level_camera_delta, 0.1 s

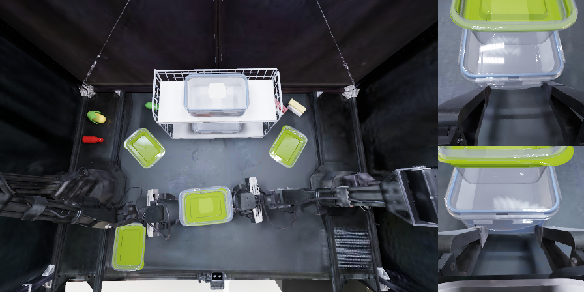R 53 735 -44, -76 64 -7, -9 1 100, 56. L -152 722 -75, 79 61 6, 9 -3 -100, 60. Camera 771, 0 97 22, 100 0 0

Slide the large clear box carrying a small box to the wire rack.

R500475546501502507500 L523492562503500494499
